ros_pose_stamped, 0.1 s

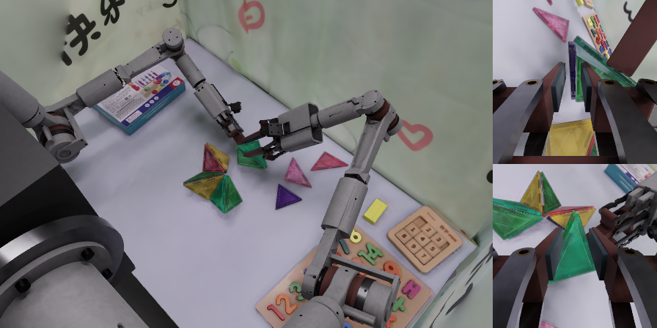R 464 3 97, -38 63 -67, 64 71 30, 29. L 478 21 51, -11 -91 -41, -52 -29 80, 17. Camera 55 -378 892, 39 37 -84, 68 -73 -1
right_pose: {position: {x: 0.4643, y: 0.0033, z: 0.0972}, orientation: {x: -0.274, y: -0.873, z: -0.267, w: 0.303}}
right_gripper: {position: 0.0288}
left_pose: {position: {x: 0.4781, y: 0.0213, z: 0.0514}, orientation: {x: 0.798, y: -0.260, z: 0.103, w: 0.535}}
left_gripper: {position: 0.0174}

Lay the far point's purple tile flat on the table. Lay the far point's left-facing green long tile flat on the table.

right_pose: {position: {x: 0.4643, y: 0.0033, z: 0.0972}, orientation: {x: -0.273, y: -0.873, z: -0.267, w: 0.303}}
right_gripper: {position: 0.0075}
left_pose: {position: {x: 0.4769, y: 0.0194, z: 0.0510}, orientation: {x: 0.799, y: -0.258, z: 0.102, w: 0.533}}
left_gripper: {position: 0.0185}
